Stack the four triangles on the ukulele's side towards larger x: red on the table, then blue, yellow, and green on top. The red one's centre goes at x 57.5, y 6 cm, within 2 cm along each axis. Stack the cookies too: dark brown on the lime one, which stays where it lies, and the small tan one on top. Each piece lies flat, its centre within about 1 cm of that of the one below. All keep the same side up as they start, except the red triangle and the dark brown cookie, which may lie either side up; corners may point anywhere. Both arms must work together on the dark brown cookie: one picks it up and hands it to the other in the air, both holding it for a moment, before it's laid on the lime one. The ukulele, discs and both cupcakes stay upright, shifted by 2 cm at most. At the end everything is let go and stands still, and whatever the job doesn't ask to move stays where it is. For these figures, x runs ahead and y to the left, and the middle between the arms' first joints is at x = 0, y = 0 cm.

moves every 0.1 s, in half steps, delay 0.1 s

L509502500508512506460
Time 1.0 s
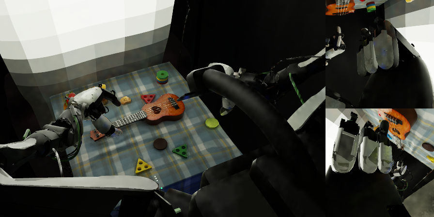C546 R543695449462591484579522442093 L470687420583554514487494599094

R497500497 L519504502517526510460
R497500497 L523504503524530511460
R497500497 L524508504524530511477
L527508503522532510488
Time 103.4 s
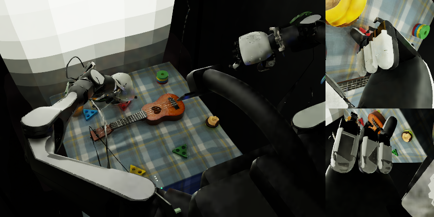C546 R575674469500600501600501499056 L456706454459591498569532564041

L505452504
L501478503
L497496497
L497500497
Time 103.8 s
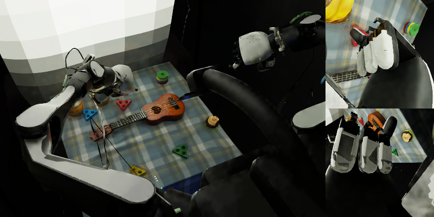C546 R575674469500600501600501499056 L457699455460592500570531565041

hold
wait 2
L512502497490506498500
L523502497480510496500
L526502501478510495500
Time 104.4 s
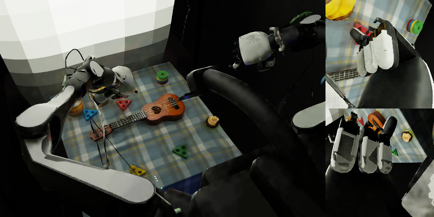C546 R575674469500600501600501499056 L457700453460592496571534561041

L524498506488506497500
L522500505490506498500
L520500500490506498500
L519500502488506497500
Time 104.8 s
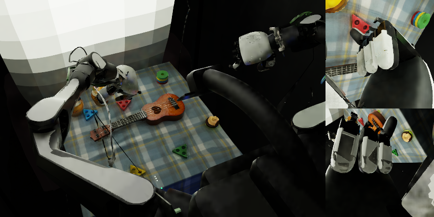C546 R575674469500600501600501499056 L460700453462592488575538554041

L521500503488506497500
L523500503488506497500
L521500503490506498500
L514500504
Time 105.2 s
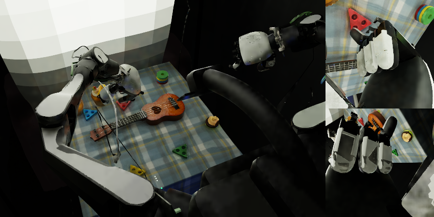C546 R575674469500600501600501499056 L463700453463591482577541549041

L509498504
L505498502
hold
hold
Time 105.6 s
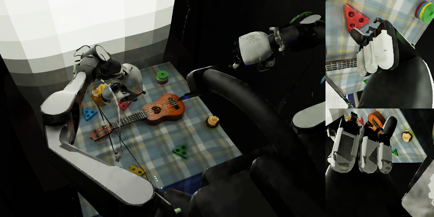C546 R575674469500600501600501499056 L464700453463591481578542547041

hold
L503510503
L505522504503500499500
L505526502
L501528498
L501522498
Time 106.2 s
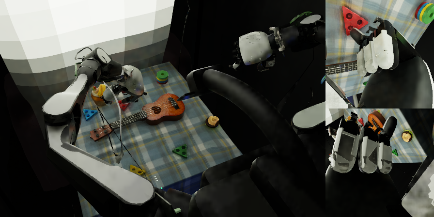C546 R575674469500600501600501499056 L465703454464591482578540548041

L500518500
L500514500
L500512500
L493510497
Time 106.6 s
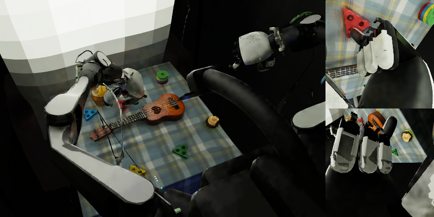C546 R575674469500600501600501499056 L465706454464592482578540548041

L487510494
L481508489
L473508488
L467508485
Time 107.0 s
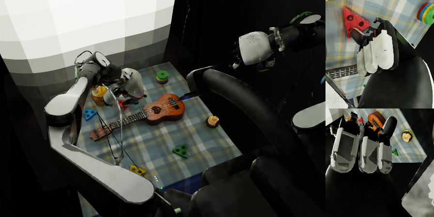C546 R575674469500600501600501499056 L465706454465592483579539548041

L459508484
L468498488
L484490491
L494466495
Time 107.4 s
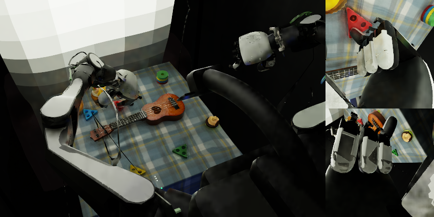C546 R575674469500600501600501499056 L460706452464592483578540548041

L501444498
L501454503
L501478503
L496498498
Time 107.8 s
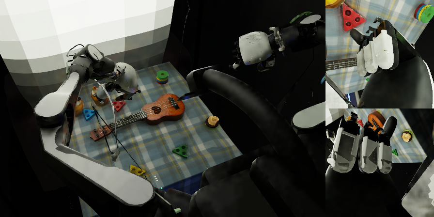C546 R575674469500600501600501499056 L460698453464592483578540548041

L497502497
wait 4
L471502487503496503500
L444504473506492507500
L439504471506492507500
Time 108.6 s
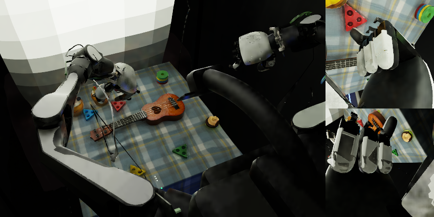C546 R575674469500600501600501499056 L458698451463591484578540548041

L431504469506490507500
L435504473506490505500
L442504472505492504500
L460502482503494503500
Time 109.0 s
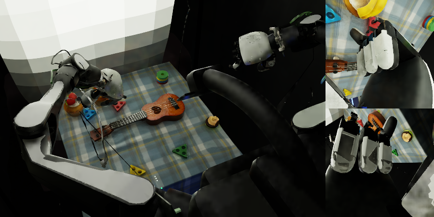C546 R575674469500600501600501499056 L447699446460590485573542554041

L469500486503496503500
L473500488504496502500
L475502487504496502500
L476502489
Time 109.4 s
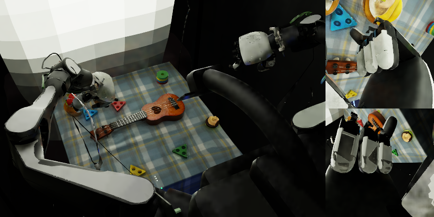C546 R575674469500600501600501499056 L441700443459590485571542557041

L475502491503498503500
L482500492
L484500491501498503500
L485500493
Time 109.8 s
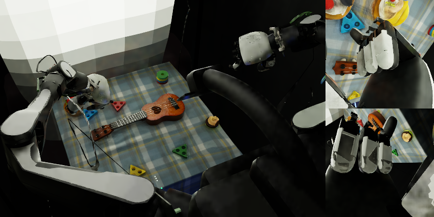C546 R575674469500600501600501499056 L437700441458589486569542558041

L485502493502498501500
L489502495
L495500498
hold
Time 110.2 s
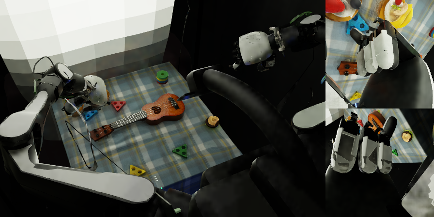C546 R575674469500600501600501499056 L435700440457589486568543559041

hold
hold
L504512502
L506524501503500499500
L505528498
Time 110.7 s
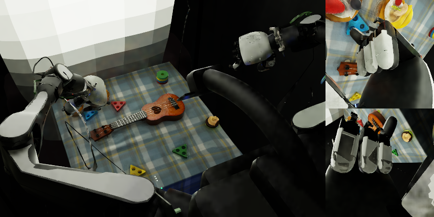C546 R575674469500600501600501499056 L435701440457589486568542560041

L502526496
L502520501
L504518502
L502516501
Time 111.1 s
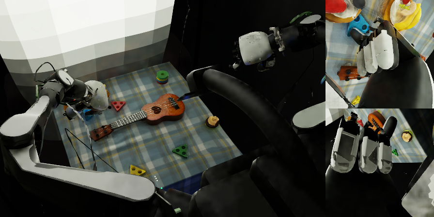C546 R575674469500600501600501499056 L436705440457590487569541560041

L502514501
L502510490499504502500
L503508479497508501500
L498508466497510501500
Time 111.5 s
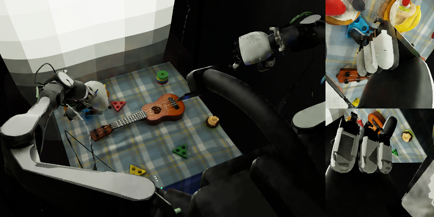C546 R575674469500600501600501499056 L436706441457590489569540560041

L494510456496512500500
L486510448496514500500
L479510445496516500500
L471510443493516501500
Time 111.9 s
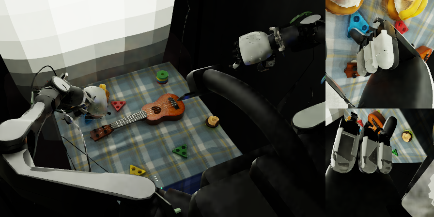C546 R575674469500600501600501499056 L435706436457590495574539554041

L465510445493514501500
L462510448493514501500
L460510447495514502500
L472500464494508504500
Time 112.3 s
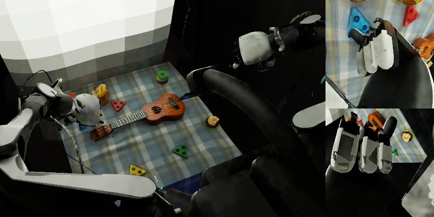C546 R575674469500600501600501499056 L431706429457590499580539546041

L485492480492502503500
L496468494
L504444502
L506456505
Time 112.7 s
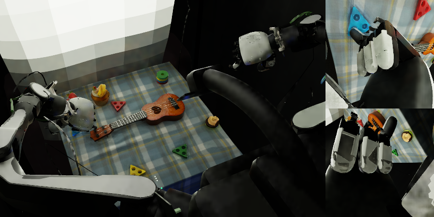C546 R575674469500600501600501499056 L428703424455589495580543542041

L500478504
L498496499
hold
hold
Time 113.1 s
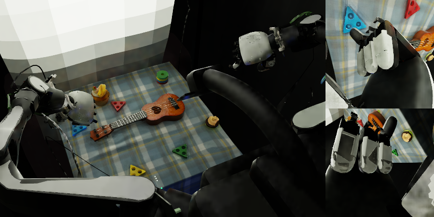C546 R575674469500600501600501499056 L429699425456590497580541543041

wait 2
L502504501505486494518
L505508504508472486518
L503512503509466484513
L501514503509464484509
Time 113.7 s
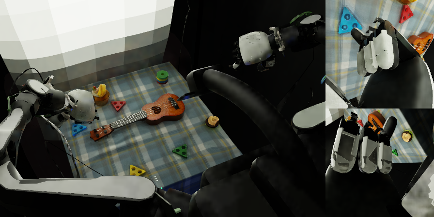C546 R575674469500600501600501499056 L430699426462592496577534553048

L501514503509464484507
L502514501507466484505
L502514501507466484500
L503514503508466486500
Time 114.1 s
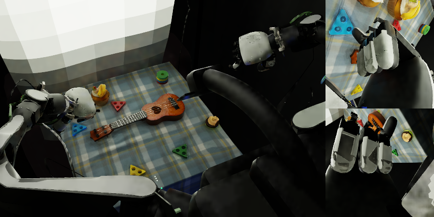C546 R575674469500600501600501499056 L431701427476597494565520573051

L503514503508466486500
L504516500507466485500
L504516500507466485500
L503516499507466485500
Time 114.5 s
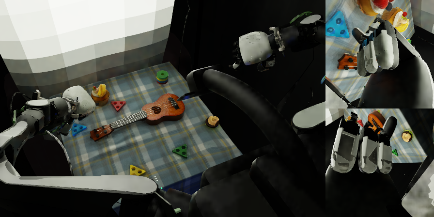C546 R575674469500600501600501499056 L433703429489599497548508588051

L505516498506470487500
L506516496503474488500
L504512495501486492500
L504508495
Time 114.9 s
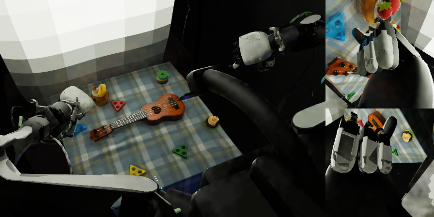C546 R575674469500600501600501499056 L433705429499600501530500595051

L501504498
hold
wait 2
L503512503498502499500
L504520506
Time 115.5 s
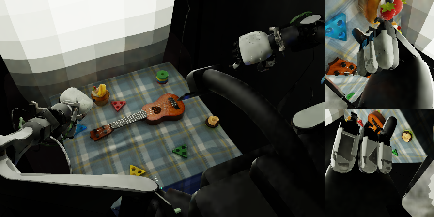C546 R575674469500600501600501499057 L433706429499600501529500596052

L502520505
L504518502497502501496
L504518502
L501512503
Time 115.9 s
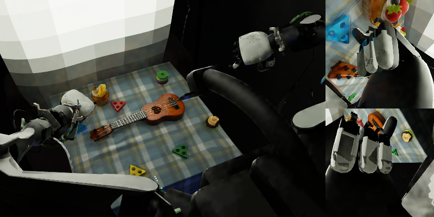C546 R575674469500600501600501499057 L433709429499600499530501595052

L502514501
L502514501
L502516501
L503518499
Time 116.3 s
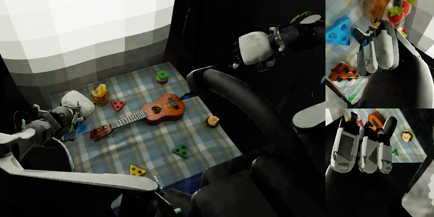C546 R575674469500600501600501499057 L433710430500600500530500595051

L505518498
L506518496
L506518496
L506518496
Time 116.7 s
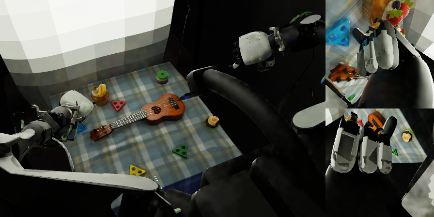C546 R575674469500600501600501499057 L433710430501600501529498596051

L506518496
L506518496
L506518496
L506518496
L506518496
L506518496
L506518496
L506518496
L506518496
L506518496497502503495
L506518496497502503495
L506518496497502503495
L508518497497502503495
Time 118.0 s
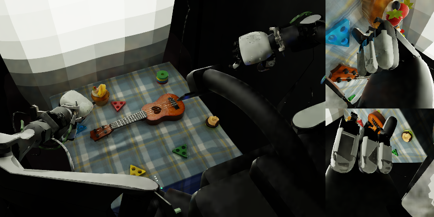C546 R575674469500600501600501499057 L433710430501600502529498596049

L509516495495502502495
L511516496495502502495
L511516496496502500495
L511516496496502500495
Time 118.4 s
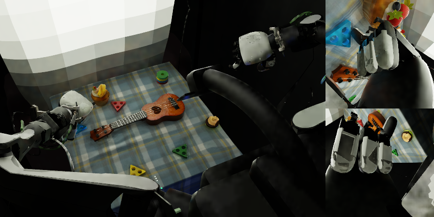C546 R575674469500600501600501499057 L432710430500600502530498595044

L510516498497502501495
L510516498497502501495
L511516496496502500495
L511516496496502500495
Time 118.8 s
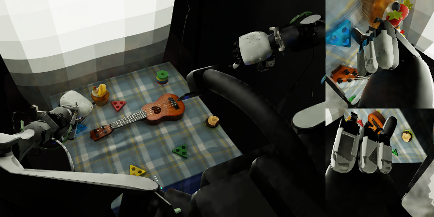C546 R575674469500600501600501499057 L432710430500600502530498595044

L511502496496502500507
L511488496
L505468498
L502452501
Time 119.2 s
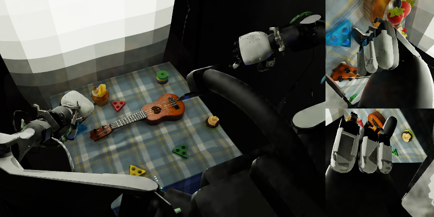C546 R575674469500600501600501499057 L433710429499600499531501595042

L497462503
L492480503504496502507
L496494500
hold
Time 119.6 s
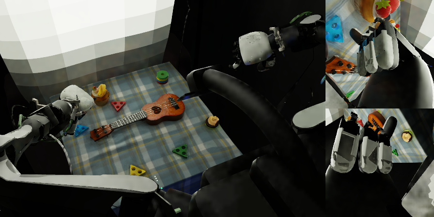C546 R575674469500600501600501499057 L434704430500600500531500595038

hold
L498500499499500502507
hold
hold
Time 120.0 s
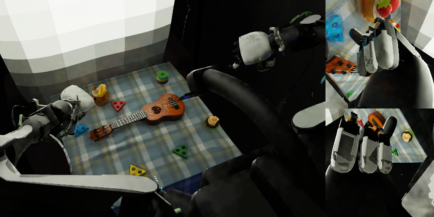C546 R575674469500600501600501499057 L434704430499600500531500595036

hold
L500500500500500500507
L500500500500500500525
L500500500500500500525
L500500500500500500518
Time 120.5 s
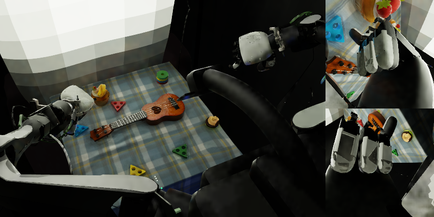C546 R575674469500600501600501499057 L434704429499600500531501595041

L500500500500500500511
L500500500500500500508
L500500500500500500506
L500500500500500500505
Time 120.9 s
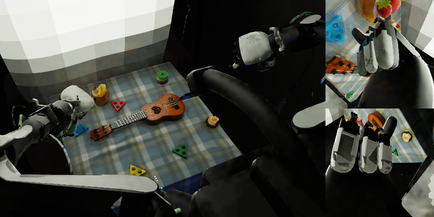C546 R575674469500600501600501499057 L434704429499600500531501595051

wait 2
L507510494500492500500
L514518489500484500500
L521526483496484498500
L520528485496494498496
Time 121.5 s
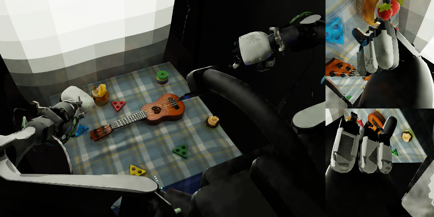C546 R575674469500600501600501499057 L434705429498600501523499597052

L512522492
L507518499
L504516502
L504518502
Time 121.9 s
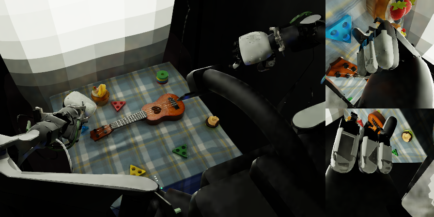C546 R575674469500600501600501499057 L436709427499600500522501598052

L502518501
L502516501
L503514499
L505514498
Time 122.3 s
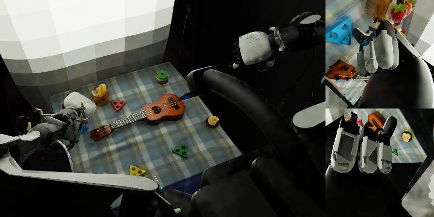C546 R575674469500600501600501499057 L435710428500600501521499598052

L506514496
L506514496
L506514496
L505514498
L506514496
L506514496
L506514496
L506514496
L506514496
L506514496
L506514496
L506514496496502500495
L506514496496502500495
L505514498497502501495
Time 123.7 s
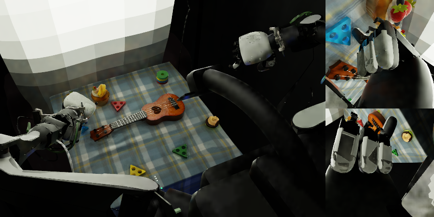C546 R575674469500600501600501499057 L435710428500600502521499598051

L507514499497502501495
L508514497497502501495
L508514497496502500495
L508514497496502500495
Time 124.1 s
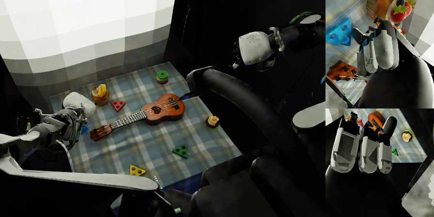C546 R575674469500600501600501499057 L435710428499600502521498598046

L508512497496500500495
L508512497496500500495
L509512495496502498495
L507512494496502498495
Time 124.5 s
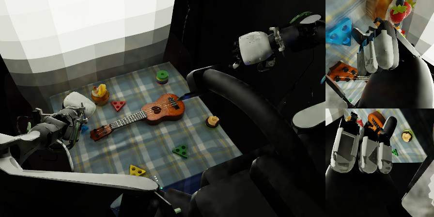C546 R575674469500600501600501499057 L435710428499600502522499598045

L507512494496500498507
L506512496
L507512494
L507512494
